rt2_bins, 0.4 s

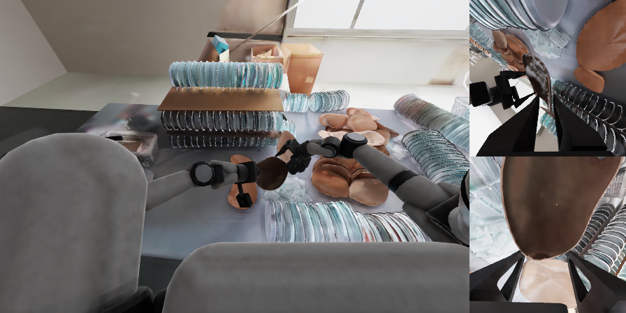R 551 -134 171, 25 52 -82, 48 66 57, 71. L 475 -16 194, 50 -62 -61, 30 78 -55, 24. Base. Camera 62 60 699, 70 0 -71, 0 -100 0

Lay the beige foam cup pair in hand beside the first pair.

0 128 128 128 128 128 128 81 127 130 124 130 130 128 255 128 128 128
